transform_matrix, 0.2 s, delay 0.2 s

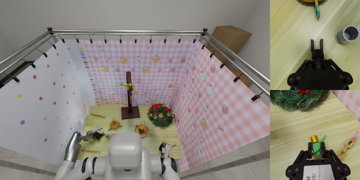R 220 -320 50, 87 -25 -43, -30 -95 -4, 20. L 320 321 19, 37 -43 -83, -77 -64 -1, 8. Camera -113 -31 1173, 69 0 -72, 0 -100 1
right matrix: 0.400 -0.296 0.867 0.220 -0.162 -0.954 -0.251 -0.320 0.902 -0.040 -0.430 0.050; gripper: 0.020
left matrix: 0.522 -0.769 0.369 0.320 -0.639 -0.640 -0.428 0.321 0.565 -0.012 -0.825 0.019; gripper: 0.008

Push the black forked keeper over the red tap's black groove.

right matrix: 0.400 -0.295 0.868 0.220 -0.162 -0.955 -0.250 -0.320 0.902 -0.040 -0.429 0.050; gripper: 0.007
left matrix: 0.526 -0.767 0.368 0.321 -0.637 -0.642 -0.427 0.320 0.564 -0.009 -0.826 0.034; gripper: 0.000
